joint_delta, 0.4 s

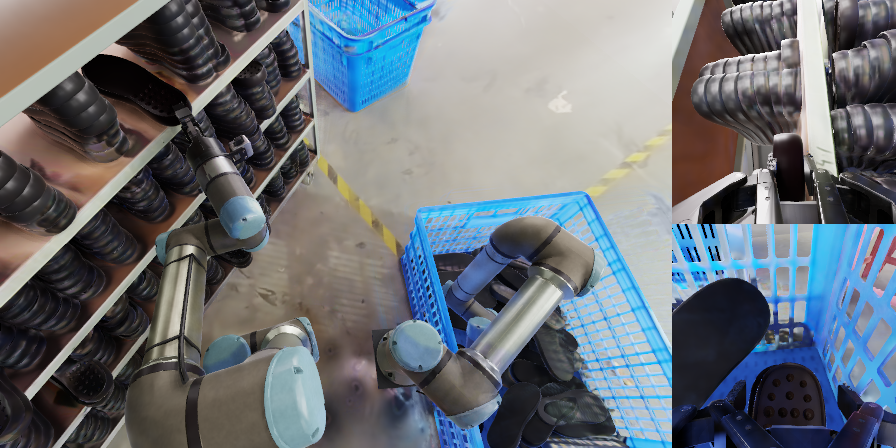R joints -140 -170 -117 158 -58 148, -157 -465 141, -75 7 -66, 10 99 -2, 88. L joints -78 -71 -134 28 106 -87, 470 259 906, 88 47 4, 3 4 -100, 29. Camera -117 -40 1452, 47 -2 -88, -8 -100 -2

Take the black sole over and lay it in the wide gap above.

R471484491566527471500 L500500497493501491521
